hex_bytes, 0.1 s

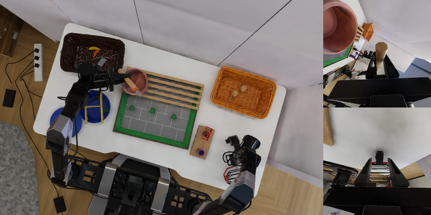R 363 1356 -203, 5 98 -17, 97 -1 23, 46. L -141 1149 168, 94 28 17, 17 -87 47, 19. Camera 1415, 0 100 4, 100 0 0

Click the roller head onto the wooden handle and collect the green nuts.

7FF80B87680480780F896800800800800800800FEE
